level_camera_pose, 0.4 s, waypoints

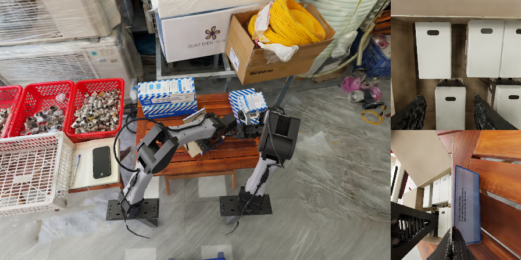R 143 918 483, -86 48 19, 51 78 35, 1. L 41 944 436, -13 97 19, 82 0 57, 43. Camera 983, -1 88 48, 100 1 0
R536730371414548519551578535001 L510736359487597519582500557043

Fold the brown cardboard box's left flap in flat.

R536730371414548519551578535000 L508722357494597524582491557034
